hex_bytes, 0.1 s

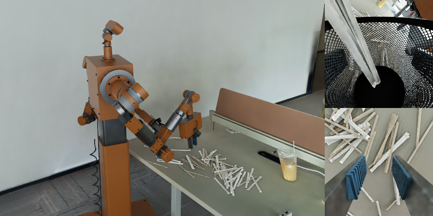R 165 783 1568, 13 99 1, -59 8 -80, 34. L 2 782 1724, 70 41 -59, -25 -63 -73, 88. Base. Camera 895, 0 34 94, 100 0 0

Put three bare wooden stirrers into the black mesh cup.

8B58438977B47B59379E2800800800800800800284800800800
